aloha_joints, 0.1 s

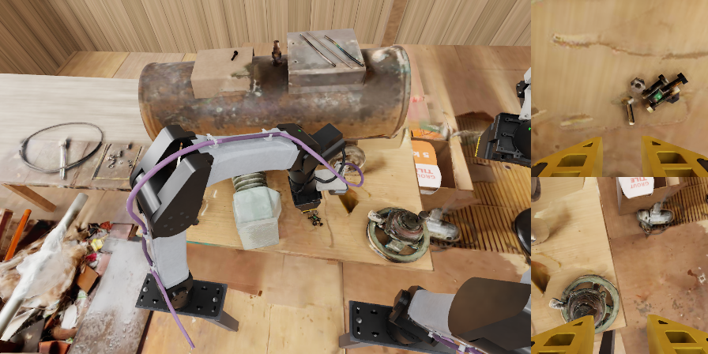R joints -24 77 96 -84 -5 -12, 254 -350 297, 43 -10 -90, -20 -98 1, 29. L joints -47 109 80 -52 2 28, 261 -33 64, 8 -14 -99, -96 -26 -4, 20. Camera -90 -20 694, 54 14 -83, 14 -99 -7
[-0.813, 1.902, 1.391, -0.906, 0.033, 0.490, 0.22, -0.423, 1.340, 1.675, -1.461, -0.090, -0.208, 0.31]

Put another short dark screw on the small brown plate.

[-0.819, 1.903, 1.367, -0.875, 0.020, 0.466, 0.21, -0.423, 1.340, 1.675, -1.461, -0.090, -0.208, 0.31]
